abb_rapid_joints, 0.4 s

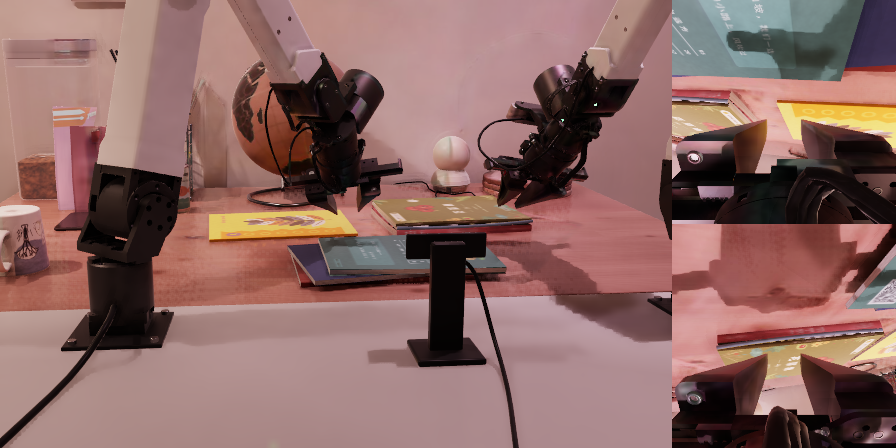R joints 9 90 38 6 -9 4, 373 -208 65, 63 28 -73, -22 96 17, 30. L joints -44 104 54 2 -21 -33, 360 44 63, 67 -17 -72, 10 99 -14, 30. Camera -699 153 296, 97 -8 -24, -9 -100 0
T_ROB_R: MoveAbsJ [9.5,90.4,38.3,6.4,-9.0,3.8], vmax, fine, tool0;
T_ROB_R: g_MoveTo 29.8;
T_ROB_L: MoveAbsJ [-44.0,104.3,54.1,2.1,-20.9,-32.7], vmax, fine, tool0;
T_ROB_L: g_MoveTo 30.2;

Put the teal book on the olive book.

T_ROB_R: MoveAbsJ [18.9,80.6,30.4,7.5,-0.6,11.0], vmax, fine, tool0;
T_ROB_R: g_MoveTo 29.0;
T_ROB_L: MoveAbsJ [-46.8,95.3,44.2,4.4,-23.5,-34.6], vmax, fine, tool0;
T_ROB_L: g_MoveTo 28.9;
